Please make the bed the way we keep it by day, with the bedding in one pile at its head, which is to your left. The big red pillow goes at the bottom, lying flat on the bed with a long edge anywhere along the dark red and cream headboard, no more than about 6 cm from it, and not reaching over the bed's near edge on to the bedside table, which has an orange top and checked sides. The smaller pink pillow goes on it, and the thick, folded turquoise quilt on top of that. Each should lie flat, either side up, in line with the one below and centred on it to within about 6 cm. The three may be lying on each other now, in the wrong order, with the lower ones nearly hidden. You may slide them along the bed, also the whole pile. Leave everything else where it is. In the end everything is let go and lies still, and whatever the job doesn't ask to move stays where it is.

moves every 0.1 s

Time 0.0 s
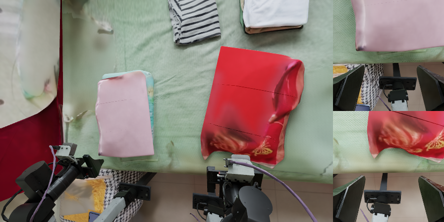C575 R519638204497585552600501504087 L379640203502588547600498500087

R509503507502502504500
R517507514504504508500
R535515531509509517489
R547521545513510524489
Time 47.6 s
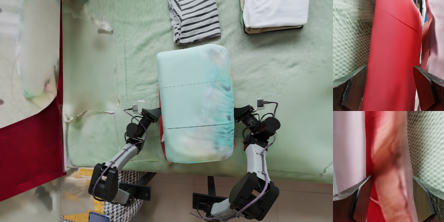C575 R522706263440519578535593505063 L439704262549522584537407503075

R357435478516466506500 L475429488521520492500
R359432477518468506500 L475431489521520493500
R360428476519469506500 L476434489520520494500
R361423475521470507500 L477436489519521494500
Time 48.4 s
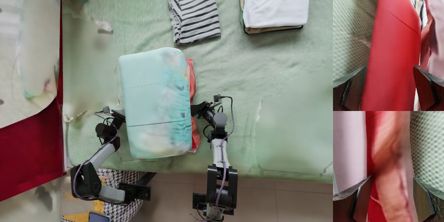C575 R476706266434521572535593506063 L394704263542521588536407505075

R364396468529473513500 L481448496514524496500
R364390467531473514500 L481451497514525496507
R364384467534473515500 L483454498512526495500
R364378466535474517500 L483456499511526495500
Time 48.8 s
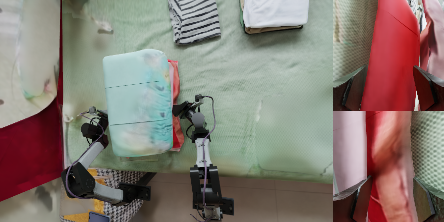C575 R453704266433522571536593505063 L371702264540520590536407505074

R364375463535474520500 L483457499510527495500
R364372460535474523500 L484458500510527495500
R365368458535475525500 L485459500509528494500
R373365456535476527500 L493459499509528493500
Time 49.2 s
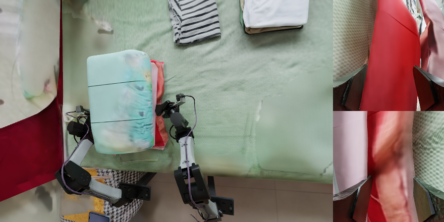C575 R431702267432522570537593507063 L349701267538519590536407504074

R379361453535476528500 L499459498508528493500
R395361452535476528500 L514460497507528493500
R408360453534476529500 L527460497507529492500
R422361454535476529500 L541460496507528492500
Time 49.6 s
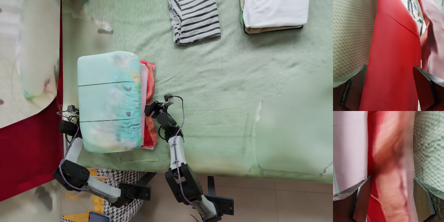C575 R418702266432522570537593507063 L336701268538519590537407503074

R429361455535476529500 L548460496507528492500
R432361455535477529500 L551460496508528492500
R432361455535477529500 L551460496508528492500
R432361455535477529500 L551460496508528492500
